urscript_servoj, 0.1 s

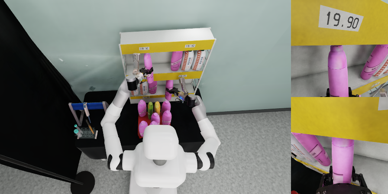R joints 41 32 -31 -79 57 37 6, 652 -134 239, 75 54 -38, 47 -84 -28, 44. L joints -73 21 32 -89 -103 54 55, 625 49 518, 84 -41 -36, -34 -91 24, 44. Camera -200 49 1364, 56 2 -83, 0 -100 -3
servoj([0.7181, 0.5601, -0.5421, -1.3864, 1.0021, 0.6478, 0.1128]) # right
rq_move(94) # right
servoj([-1.2704, 0.3725, 0.5670, -1.5460, -1.7926, 0.9438, 0.9683]) # left
rq_move(93) # left

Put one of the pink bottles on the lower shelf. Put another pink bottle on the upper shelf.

servoj([0.7777, 0.5184, -0.5601, -1.3367, 0.9793, 0.6365, 0.1139]) # right
rq_move(176) # right
servoj([-1.4229, 0.2684, 0.6307, -1.3426, -1.8226, 0.9417, 0.9876]) # left
rq_move(174) # left
